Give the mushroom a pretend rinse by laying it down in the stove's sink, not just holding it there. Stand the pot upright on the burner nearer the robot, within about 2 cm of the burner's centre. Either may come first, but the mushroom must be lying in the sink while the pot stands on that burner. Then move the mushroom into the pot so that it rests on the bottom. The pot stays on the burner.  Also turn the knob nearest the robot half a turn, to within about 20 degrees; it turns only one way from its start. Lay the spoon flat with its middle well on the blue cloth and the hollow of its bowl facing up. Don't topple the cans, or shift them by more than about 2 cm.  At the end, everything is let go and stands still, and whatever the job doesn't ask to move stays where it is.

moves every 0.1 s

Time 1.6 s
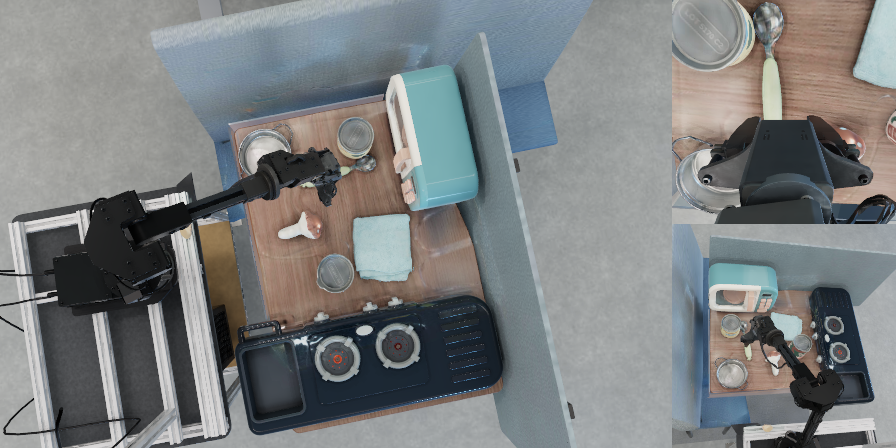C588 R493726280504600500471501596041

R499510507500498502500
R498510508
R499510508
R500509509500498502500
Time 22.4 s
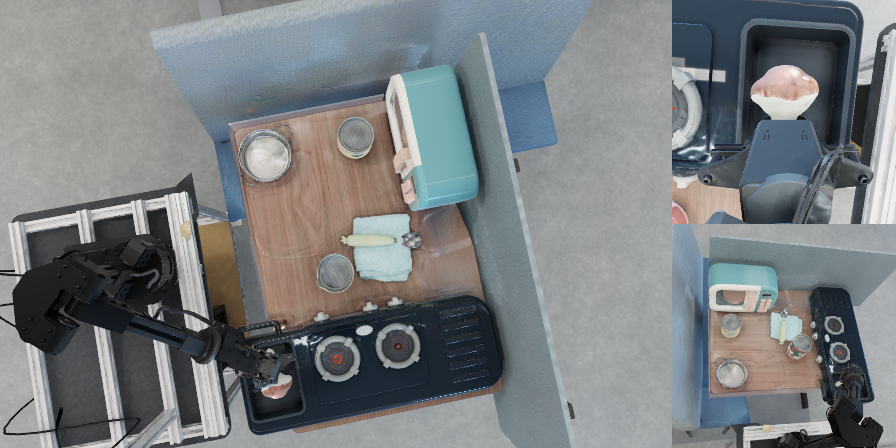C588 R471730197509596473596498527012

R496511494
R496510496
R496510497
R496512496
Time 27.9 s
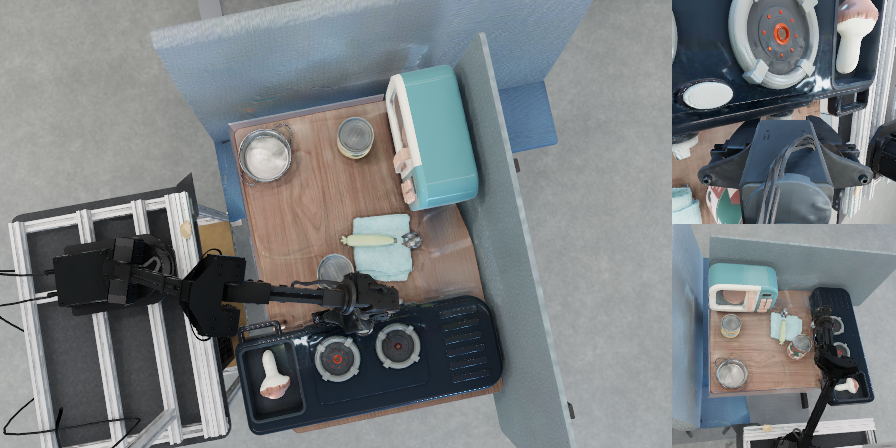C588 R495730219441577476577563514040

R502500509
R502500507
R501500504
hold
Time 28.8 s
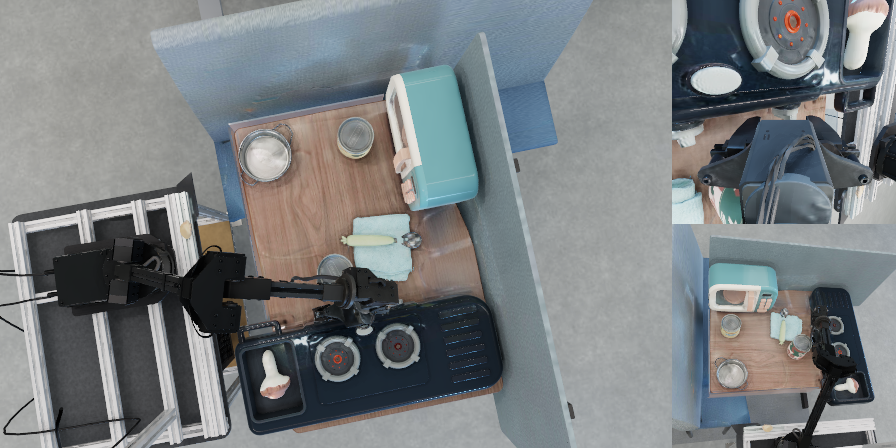C588 R495732221442578476577562517040

R493506493
R493507492
R493507491
R493506492
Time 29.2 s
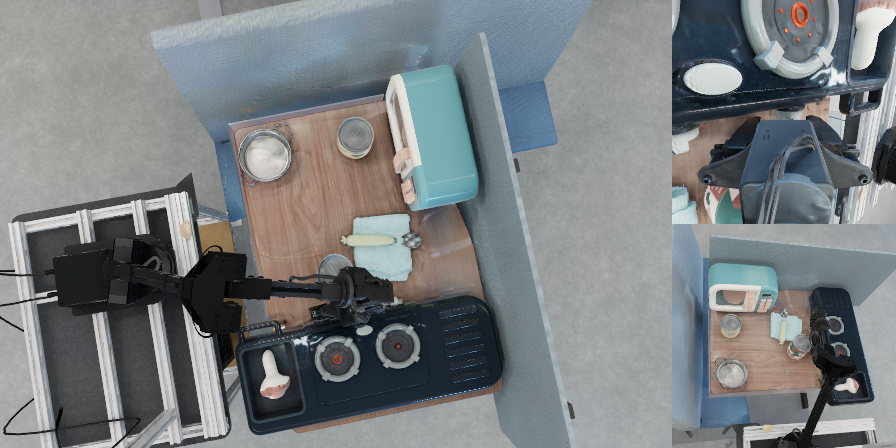C588 R493735221442578475576562518040

R494504492
R496502492
R497500492
R498499493499502500482
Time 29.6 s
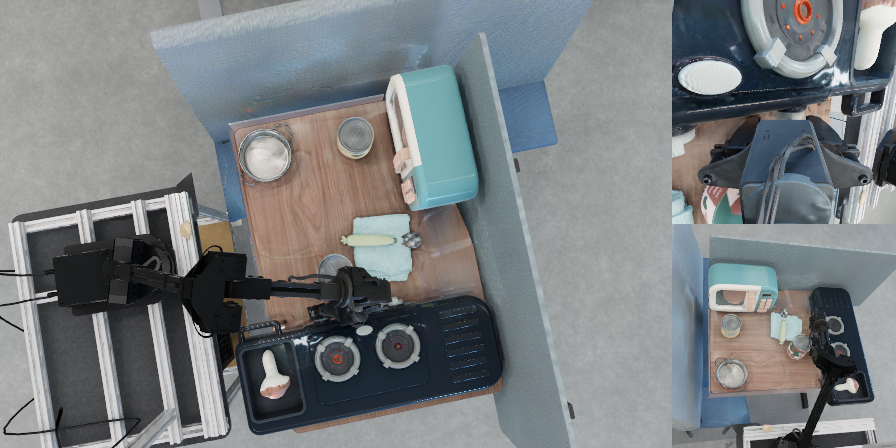C588 R492735221442578475576563519037

R497500492499502501482
R497500492499502501489
R500500494
R500500495
R500500496
R499499497501501495506
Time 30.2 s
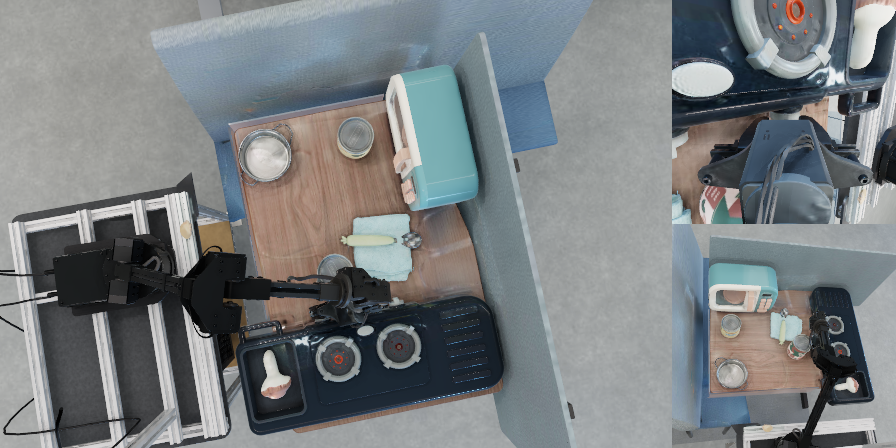C588 R492735221442578475576563517026

R498499497502500491500
R498498497503501485500
R498499499504501481500
R498498499505501480500
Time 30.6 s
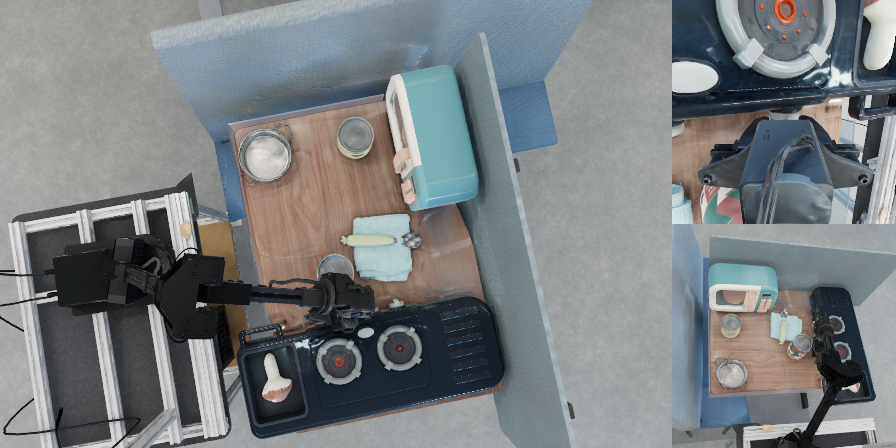C588 R492735220460589478588544521026

R498498499505501480500
R499498499504501480500
R499499500504502480500
R498499499505501481500
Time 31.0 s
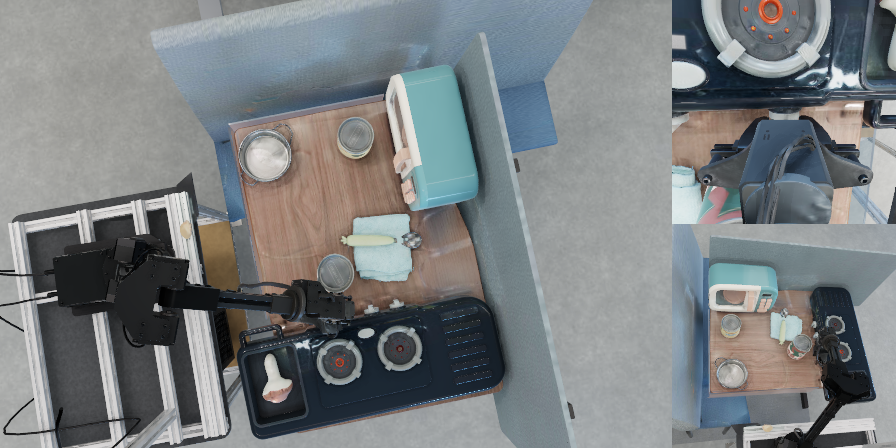C588 R492735220487598484596516523026

R498499499505501481500
R498499500505501480500
R498499500504501480500
R498499500504501481500
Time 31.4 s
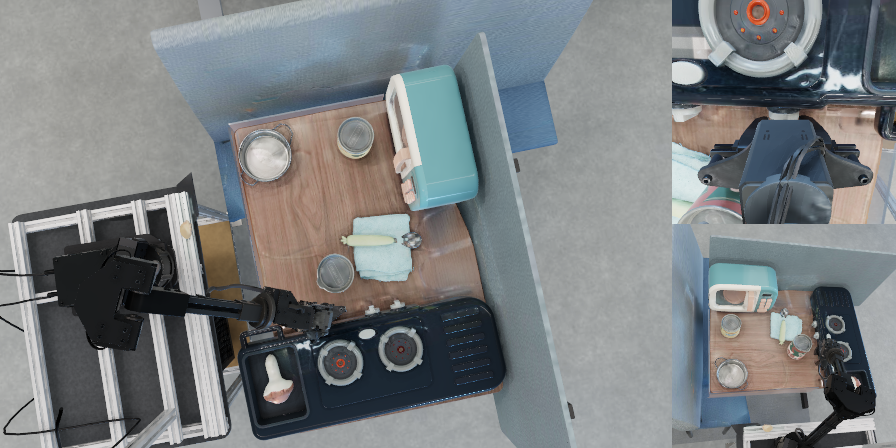C588 R493735219516598491596486523026

R498500500505501482500
R499500501504501485500
R500499501503501488500
R499500502502501494500
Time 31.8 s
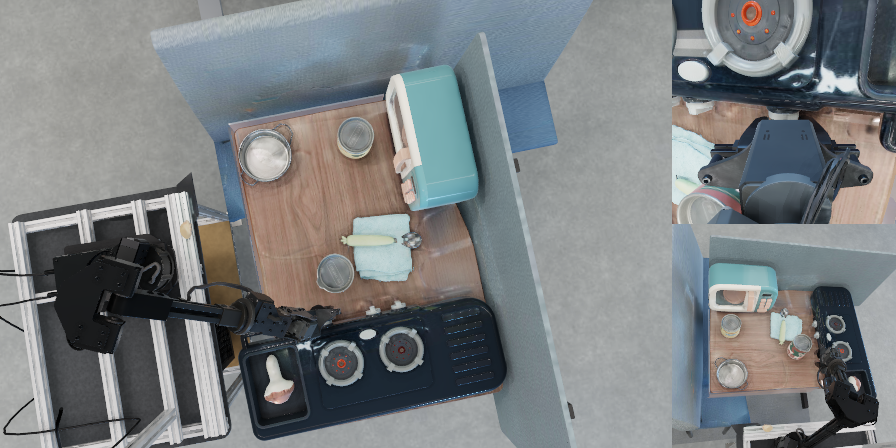C588 R493735219536593495591466522026

R499500502
R500500502
R499500502
R499500502
R499500502
R499500502
R499500502
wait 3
R499501501501500500514
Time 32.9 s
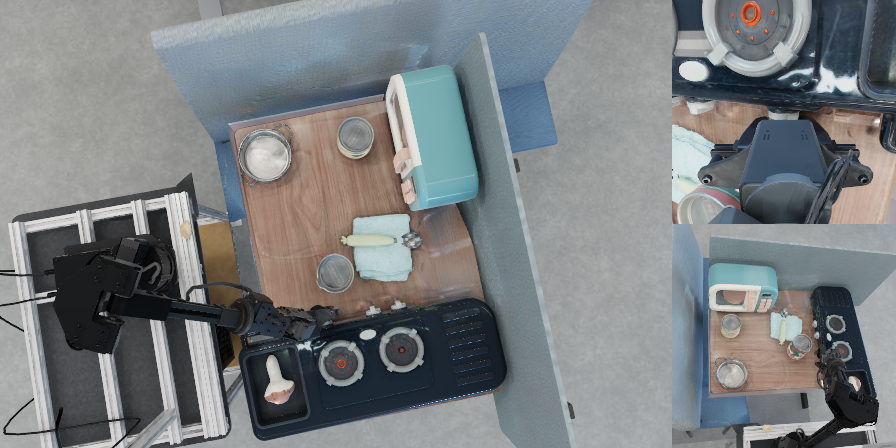C588 R493735219536593495591465522026

R499501501500500500514
R500499500500500500510
R502499500
hold
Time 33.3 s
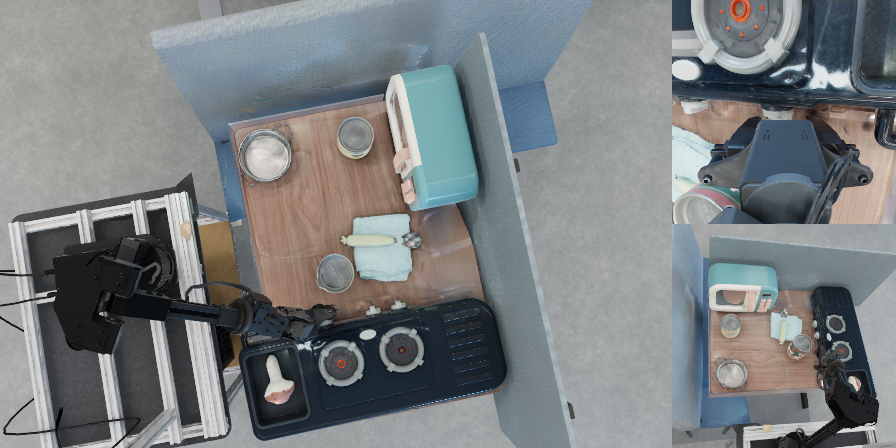C588 R492736220536593496592466520039

hold
R502499499
R505499498499500504508
R509499497498500509508
R508500500497499515505
R503503504496498519500
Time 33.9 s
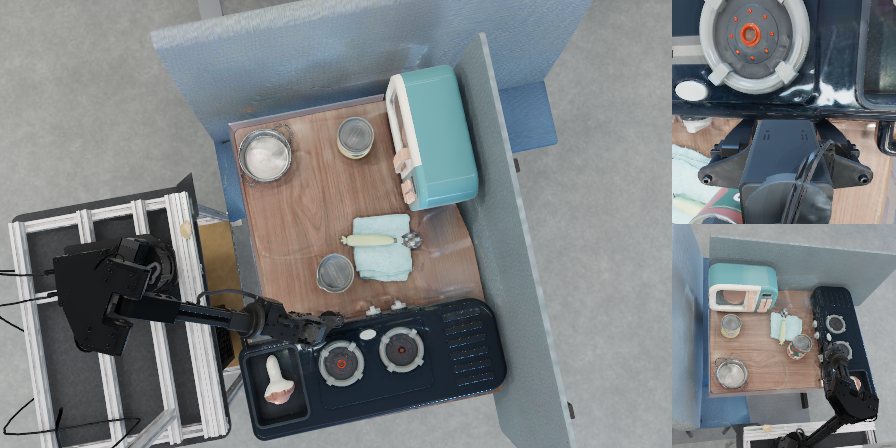C588 R494735216522597492596479518047

R502503507496498520500
R502503508497497520500
R502504508497497521500
R501504507496498521500
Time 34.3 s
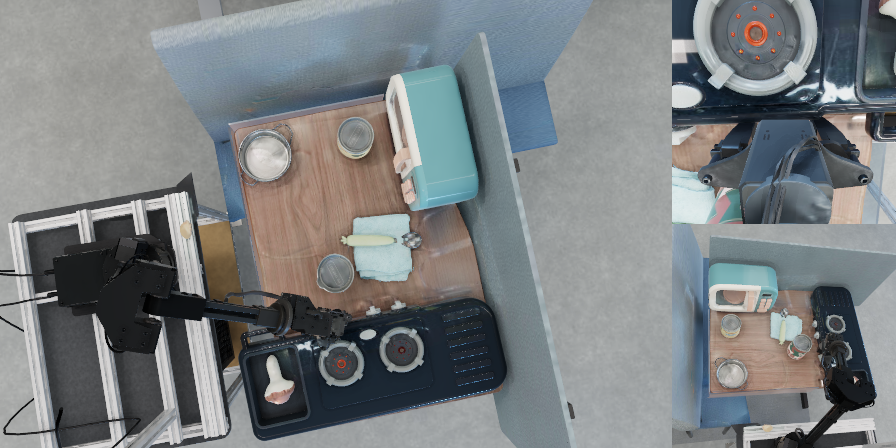C588 R493735216494599487598508518047

R502504507496497521500
R502504507496497521500
R501505506496498521500
R501505506496498521500
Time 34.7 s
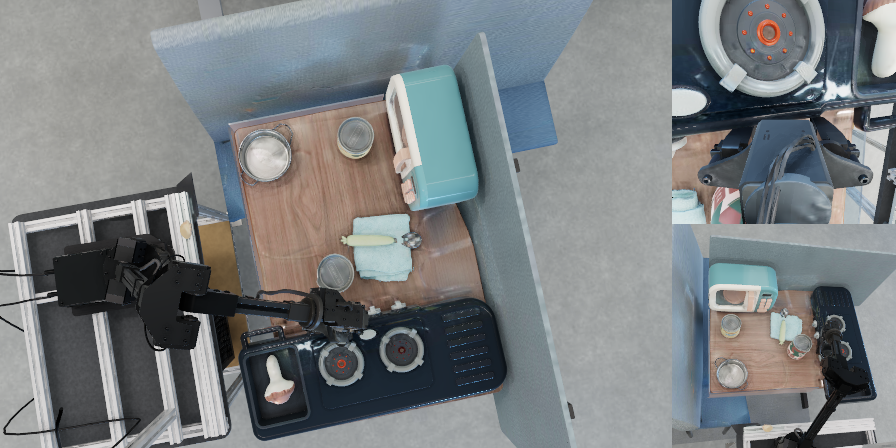C588 R493735216467593482592536517047

R500505505496498521493
R500505506496498521493
R499504505497498518500
R499503504497498515500
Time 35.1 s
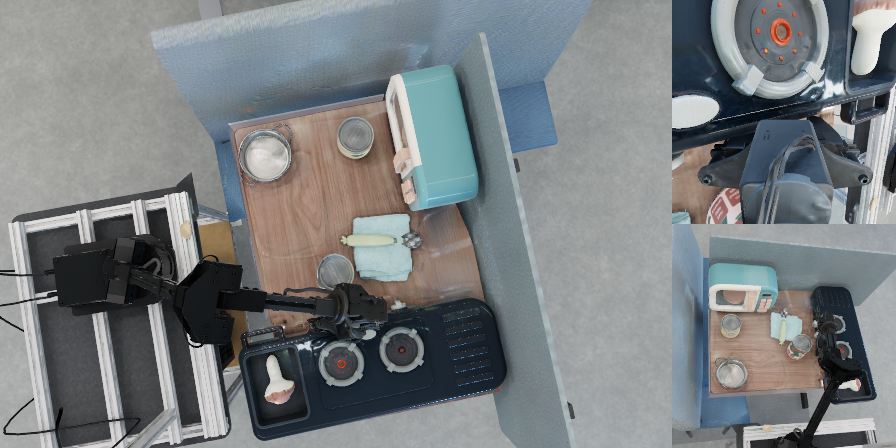C588 R493735216447582479581556515041

R500502504498498509482
R501502504499498504482
R500501505500498502489
R501499505500498501495
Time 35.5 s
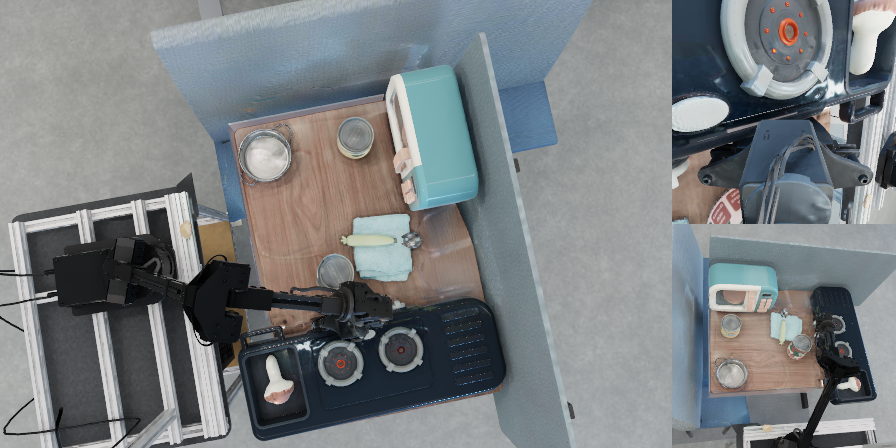C588 R493736216442578478578562514028

R500500504500498501495
R500500504500498501495
R499499502501499497505
R498498500502499492500
R498499499503499485500
R499499501504499481500
R498499500505500479500
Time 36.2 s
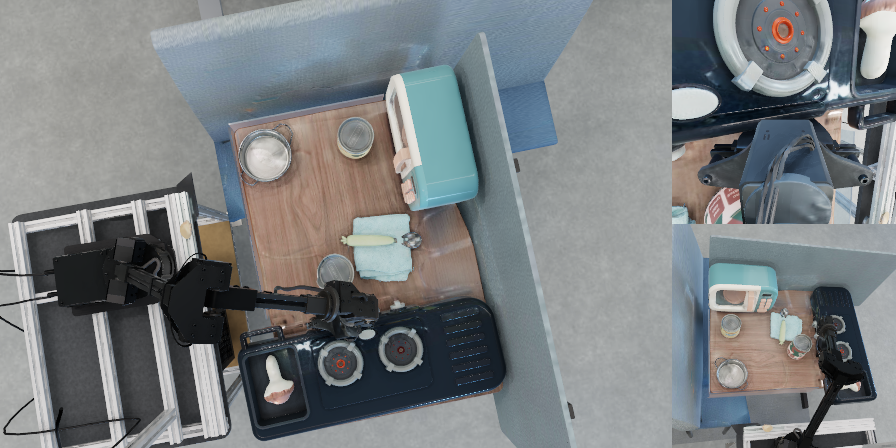C588 R493736216459588477587545518028

R499499500506501479500
R499498500506501479500
R499498500506501479500
R498498499506501479500
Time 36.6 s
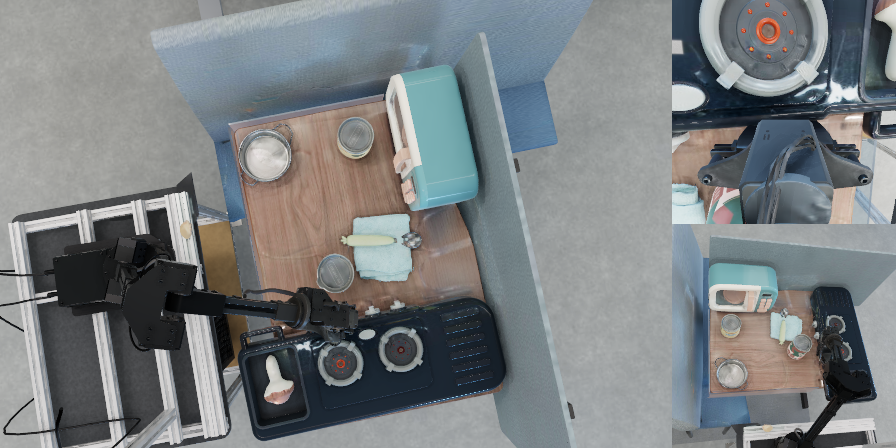C588 R493736216486598483596517520028

R499499499505501479500
R498499499505501480500
R499499499505501480500
R499499499505501480500
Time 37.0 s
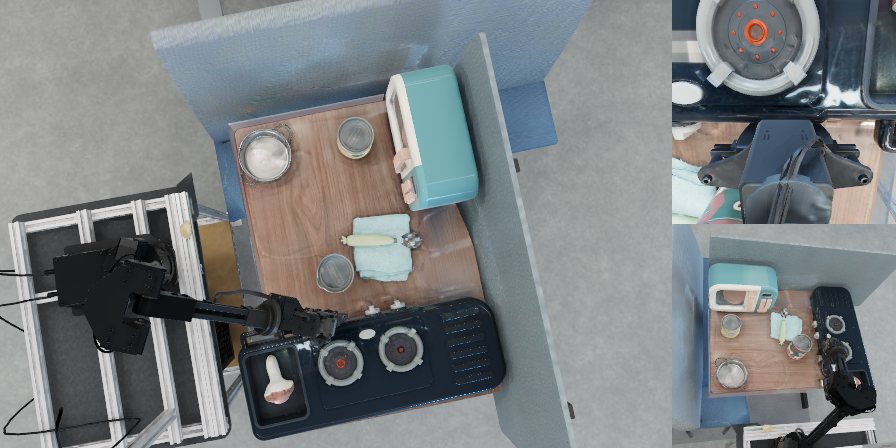C588 R494736216514599490597488521028

R499499499505501480500
R499499498504501483500
R500498498502501486500
R499499497501501492500
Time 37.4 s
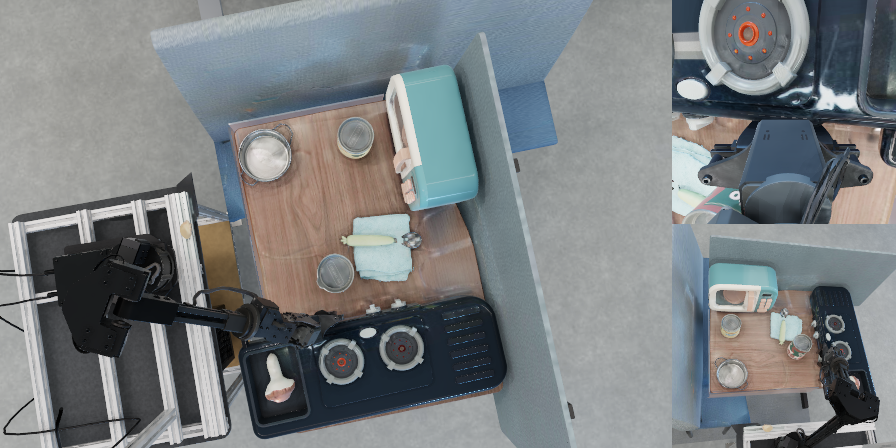C588 R494736217534594496592467520028

R498499497
R499500498
hold
R499499498
R499499498
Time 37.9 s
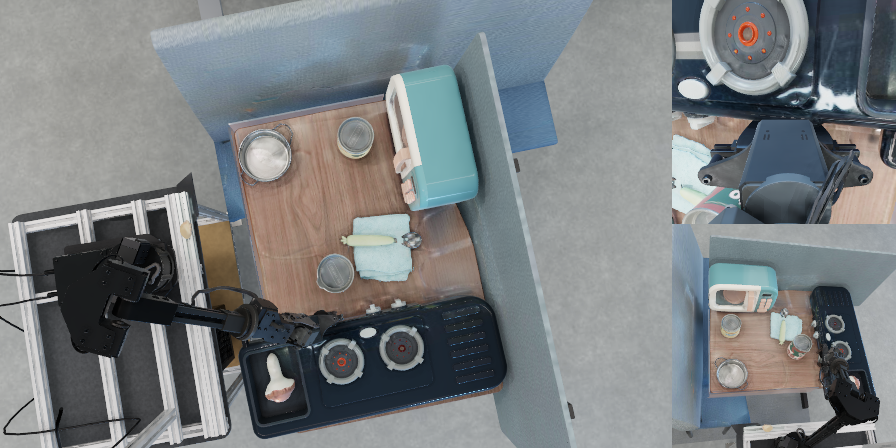C588 R494736217536593496592466519028

hold
hold
hold
hold
hold
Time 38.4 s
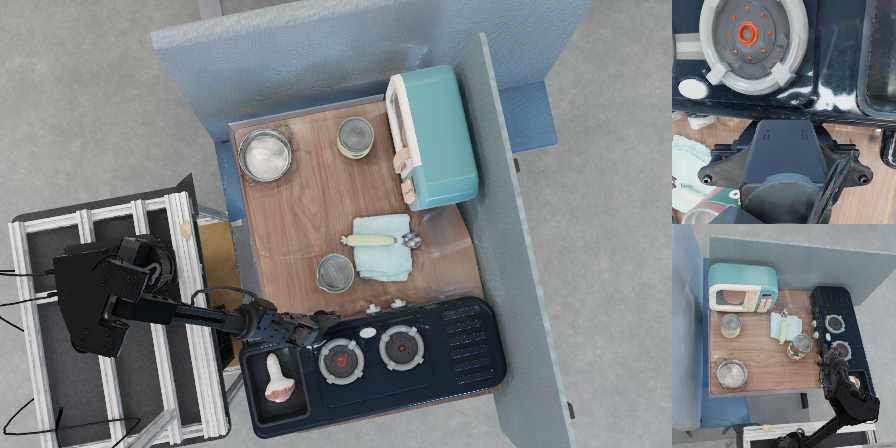C588 R494736217536593496592465520028

R500500501500500500514
R500500500500500500513
R500500499500500500508
hold
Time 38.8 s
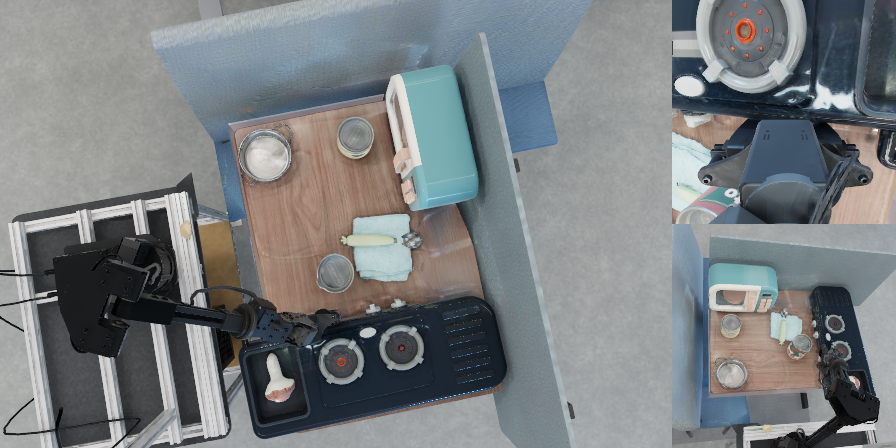C588 R494736217535593496592466521040

hold
hold
R502499504499501504507
R503499508498501509507
R502500507497499515505
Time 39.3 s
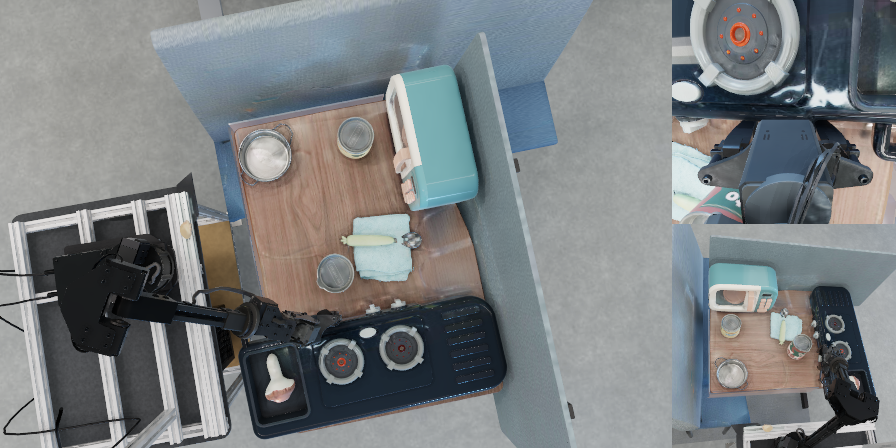C588 R493735217528596493595474518046

R504500507496497518500
R502503507496497521500
R501505507497498521500
R501506506497498521500
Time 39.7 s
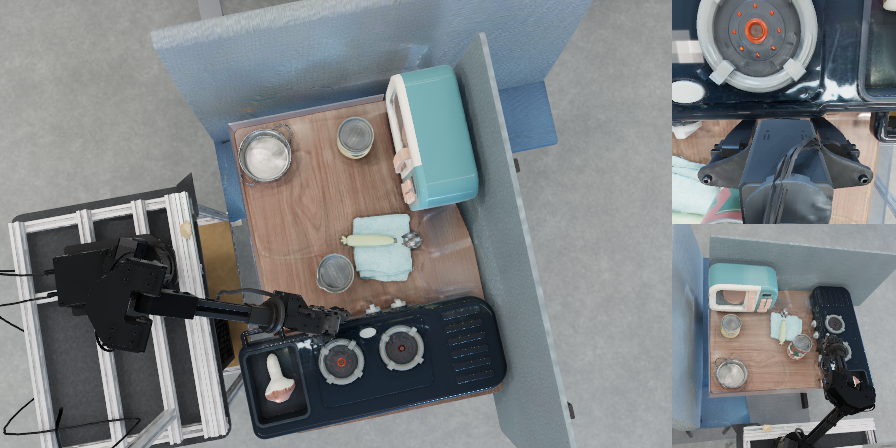C588 R494735217506599489598497519047

R501505505496498521500
R500505505496498522500
R500505505496498522500
R500506504496498521500
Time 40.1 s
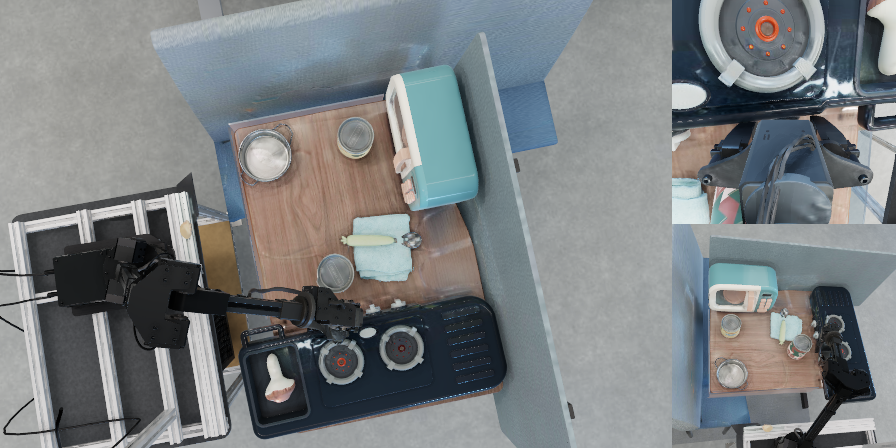C588 R494735218478596484595525518047

R500506504496498521500
R500506504496499522494
R499506503496499522494
R499505502496498519500
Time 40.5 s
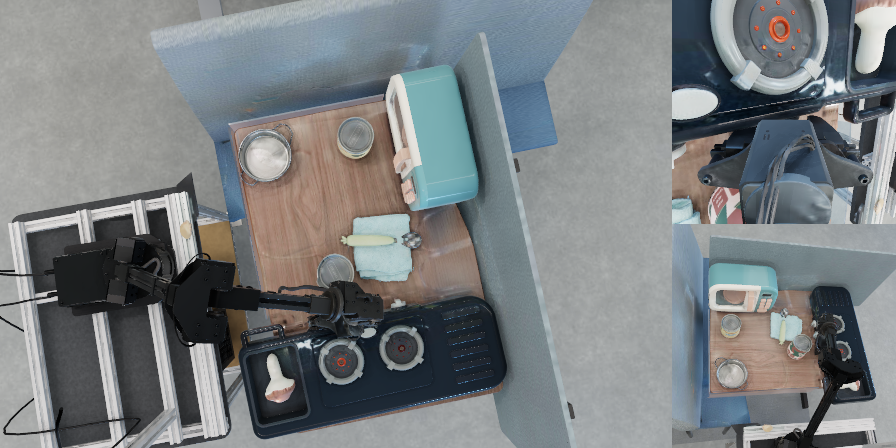C588 R493735217450584479583554516042

R498504502497498516500
R498504503498499509481
R499504503499499504481
R500502503500499502489
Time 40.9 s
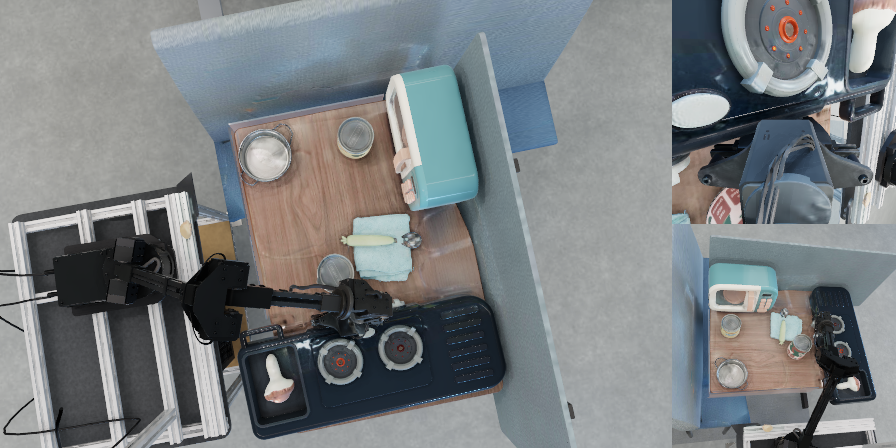C588 R493736217442578478578562514026

R499501503
R500501503
R500501503
R498500501501499497506
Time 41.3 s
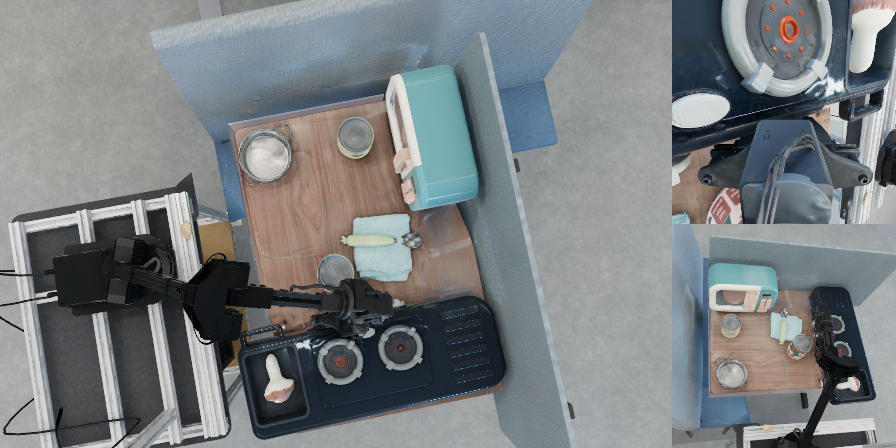C588 R493736217442578478577562514026

R497500499502499492500
R498500499503499485500
R498499499504500481500
R498499499505500480500
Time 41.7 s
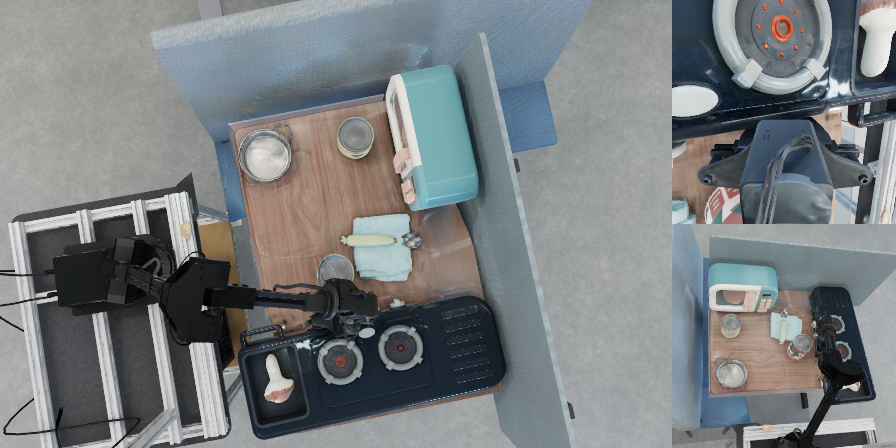C588 R493736217456587477586548517027

R499498499505501479500
R499499499506501479500
R499499499506501479500
R499498498505501479500
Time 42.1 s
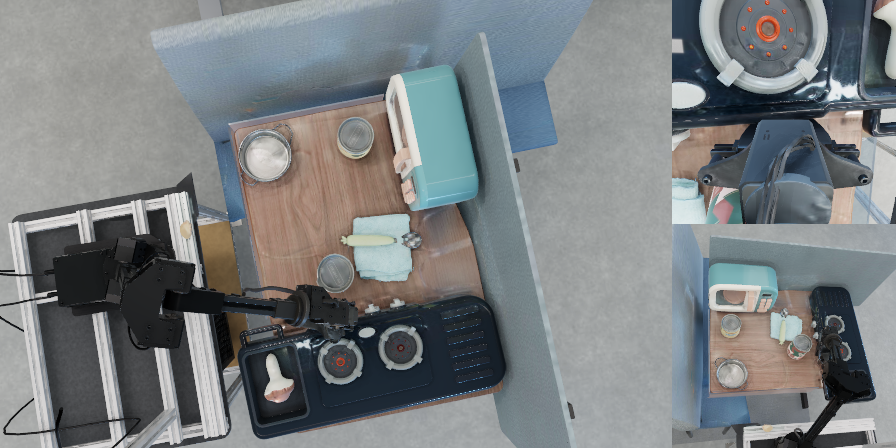C588 R493736217486598483596517520027

R499498498505501479500
R499499498505501479500
R499499497505501480500
R499499497505501480500
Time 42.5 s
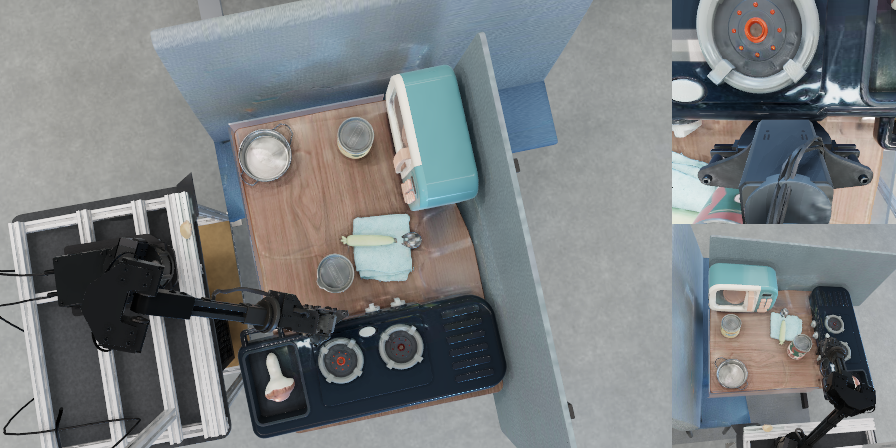C588 R494736218514599491597488521027

R499499497504501480500
R499499496503501483500
R500499497503501486500
R499499497501501492500
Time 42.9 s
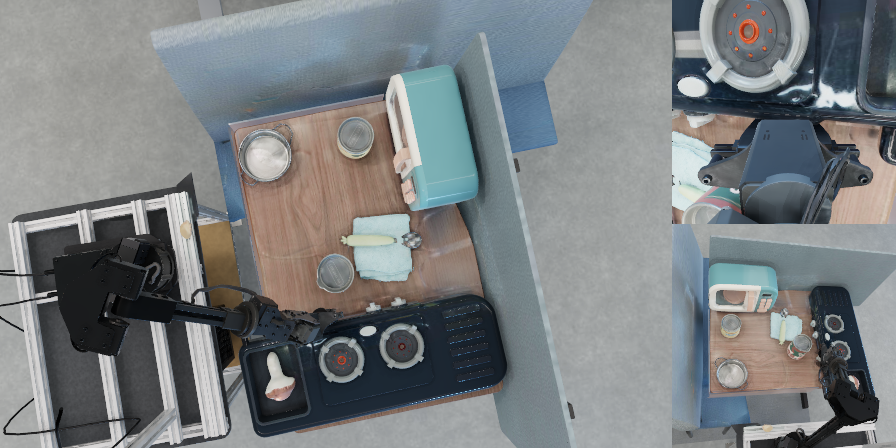C588 R494736218535594496592467520027

R499499496
R499500497
R499501497
R499500497
R499500497
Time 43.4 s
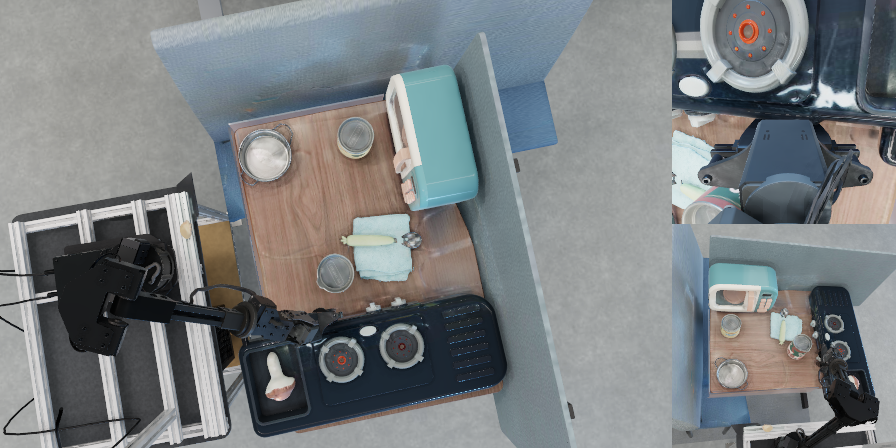C588 R494736218536593496592465520027

R500499497
hold
hold
hold
R500500500500500500518
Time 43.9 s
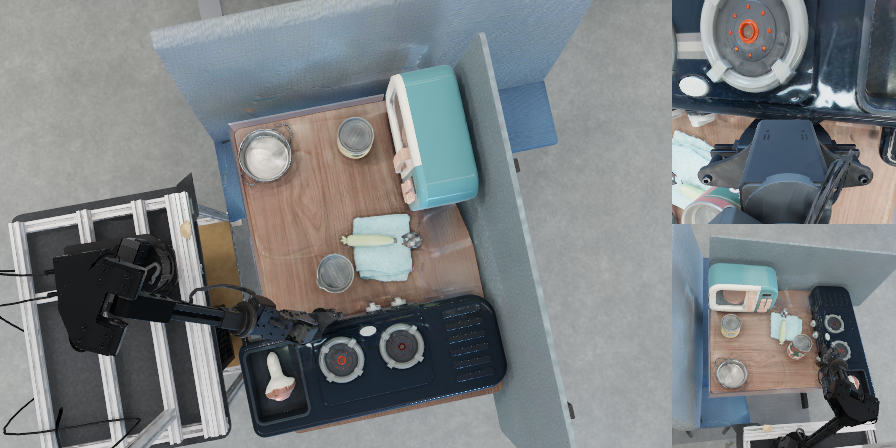C588 R494736218536593496592465520029

R500500499500500500518
R500500500501500501512
hold
hold
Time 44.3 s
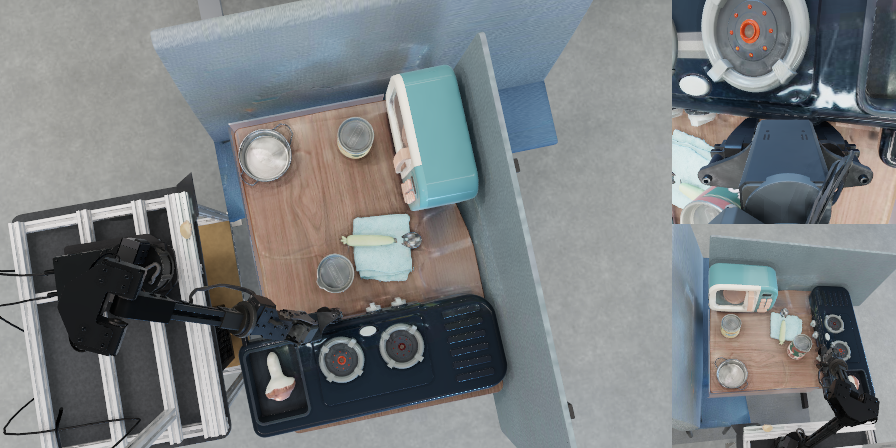C588 R494736218536593496591465521043

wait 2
R494490506
R488479512
R478471516501504504491
R470468517502508507491
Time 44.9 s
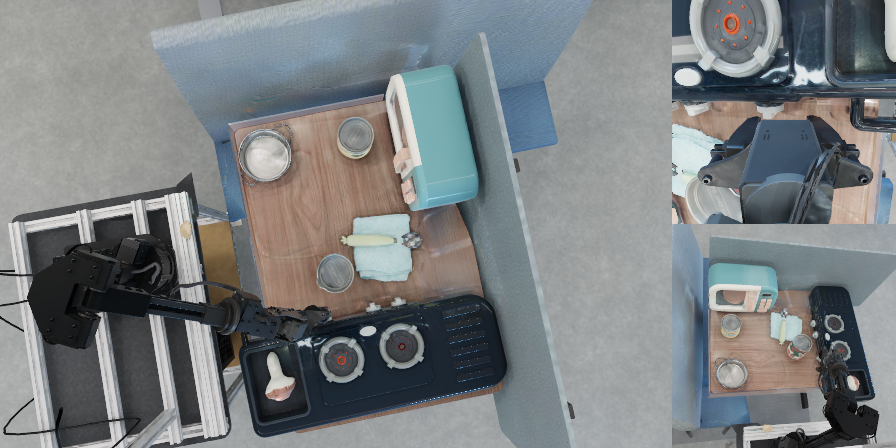C588 R487729221530595496595470512038

R472476524502505506494
R477484530502503504500
R477490533502502505500
R485493524501499503500
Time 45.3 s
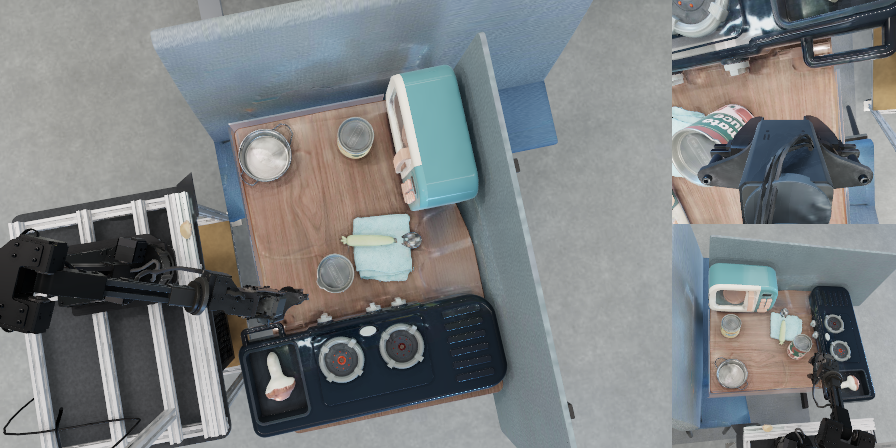C588 R478724230523597498597477503035

R489496527
R488500533500499501500
R484501540500497501500
R490500530499495501500
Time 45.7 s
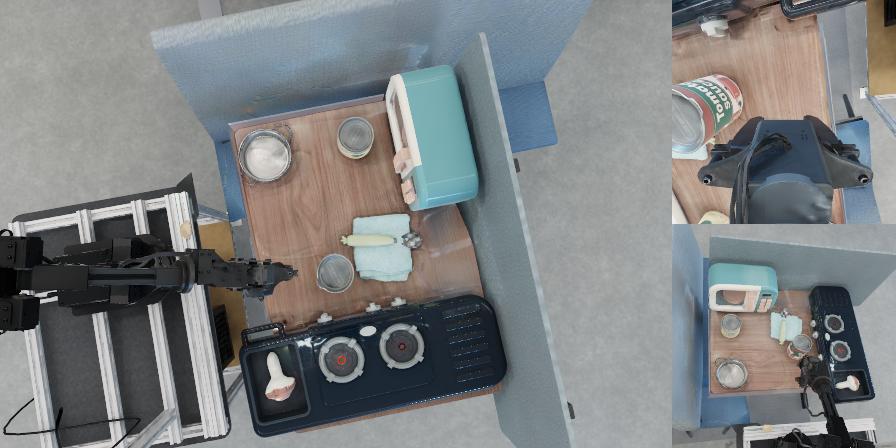C588 R473724239522598498598478500035

R489501531499495501500
R487502535
R485502541500496501500
R489501531500495501500
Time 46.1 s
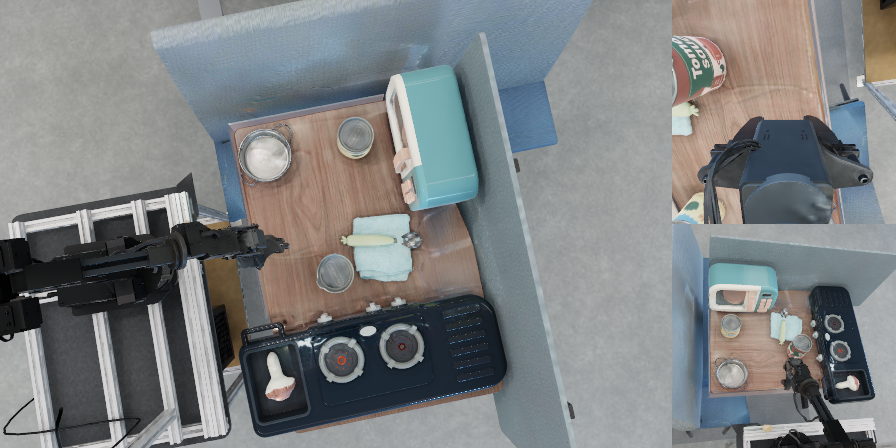C588 R469725252521598499598479499035

R488501531500495501500
R486502534
R484503540500496502500
R487502530500495502500
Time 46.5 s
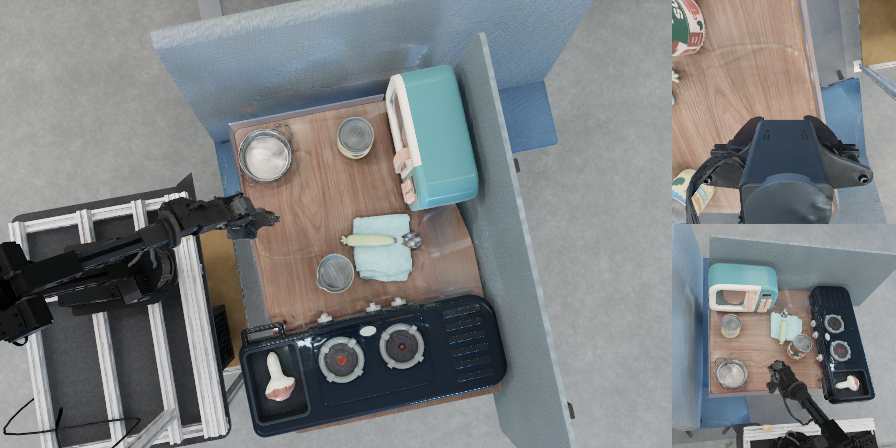C588 R465725263520598500598480498035

R488502530499495502500
R488502534499498502500
R486503540500497502500
R488503530499496502500
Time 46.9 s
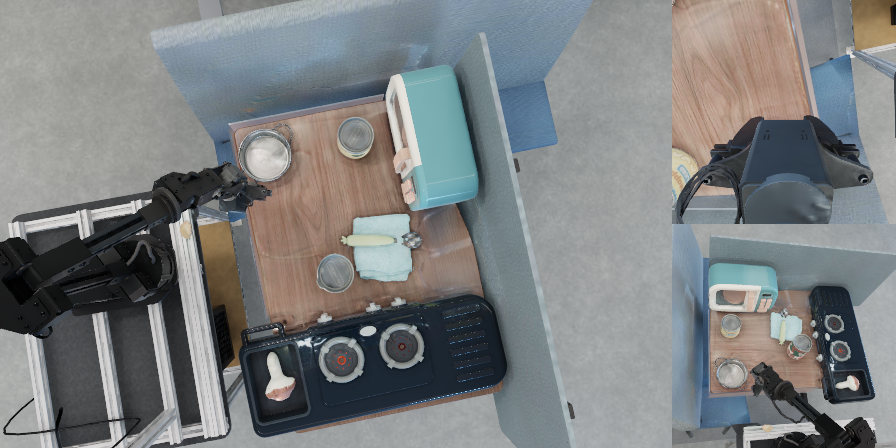C588 R461726275517599501598483496035

R487503529499496502500
R488502530
R488502530499497501500
R488503525499497502500
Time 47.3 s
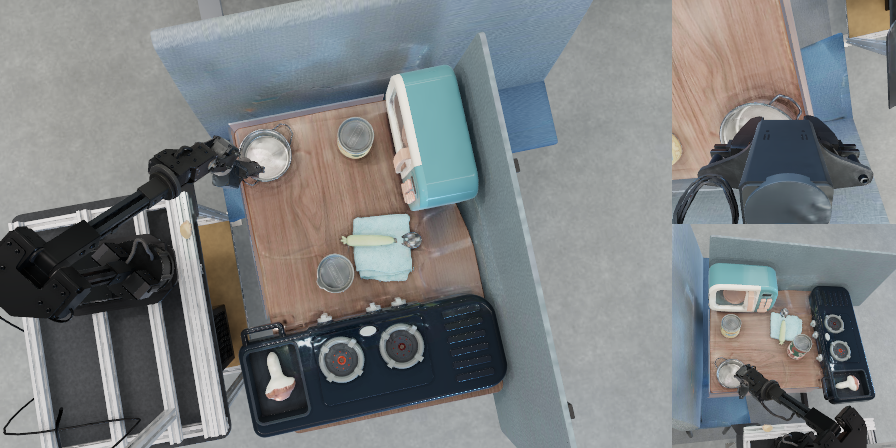C588 R458726285515599502599485496035

R490503520499497501500
R493505516
R494506513
R495506510499499501500
